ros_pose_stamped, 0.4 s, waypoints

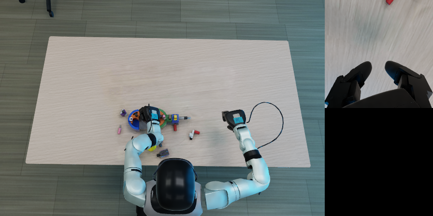R 320 -264 147, 1 1 -100, 90 44 2, 23, tips -11 66 126, -10 97 124, -47 42 56. L 370 141 51, 12 48 -87, 97 -25 0, 0, tips 8 77 122, 8 83 125, 46 40 54. Camera 59 57 1200, 30 0 -95, 3 -100 1
right_pose: {position: {x: 0.3204, y: -0.2639, z: 0.1473}, orientation: {x: 0.527, y: 0.850, z: 0.009, w: 0.000}}
right_gripper: {position: 0.0231}
right_thumb: {thumb_x: -0.0108, thumb_y: 0.0665, thumb_z: 0.1257}
right_index: {index_x: -0.0101, index_y: 0.0967, index_z: 0.1235}
right_middle: {middle_x: -0.0469, middle_y: 0.0423, middle_z: 0.0556}
left_pose: {position: {x: 0.3700, y: 0.1411, z: 0.0507}, orientation: {x: -0.766, y: -0.590, z: -0.201, w: 0.158}}
left_gripper: {position: 0.0000}
left_thumb: {thumb_x: 0.0081, thumb_y: 0.0770, thumb_z: 0.1223}
left_index: {index_x: 0.0075, index_y: 0.0835, index_z: 0.1246}
left_middle: {middle_x: 0.0458, middle_y: 0.0396, middle_z: 0.0542}

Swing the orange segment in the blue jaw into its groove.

right_gripper: {position: 0.0287}
right_thumb: {thumb_x: -0.0108, thumb_y: 0.0667, thumb_z: 0.1257}
right_index: {index_x: -0.0100, index_y: 0.0965, index_z: 0.1234}
left_pose: {position: {x: 0.3756, y: 0.1467, z: 0.0490}, orientation: {x: -0.768, y: -0.587, z: -0.199, w: 0.161}}
left_thumb: {thumb_x: 0.0080, thumb_y: 0.0772, thumb_z: 0.1222}
left_index: {index_x: 0.0076, index_y: 0.0836, index_z: 0.1247}
